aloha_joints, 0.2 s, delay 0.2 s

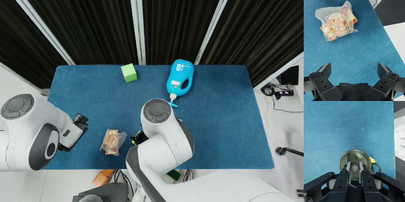R joints 15 -9 23 -154 5 146 82, 328 -6 136, 0 -1 -100, -100 6 -1, 13. L joints 3 -34 10 -170 8 136 79, 301 310 168, 0 0 -100, -88 48 0, 85. Camera 193 1 835, 39 3 -92, 7 -100 0
[0.049, -0.589, 0.183, -2.967, 0.147, 2.380, 1.384, 1.00, 0.254, -0.149, 0.402, -2.688, 0.083, 2.546, 1.430, 0.15]

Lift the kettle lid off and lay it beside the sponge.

[0.049, -0.589, 0.183, -2.967, 0.147, 2.380, 1.384, 0.99, 0.219, -0.230, 0.298, -2.814, 0.127, 2.588, 1.240, 0.00]
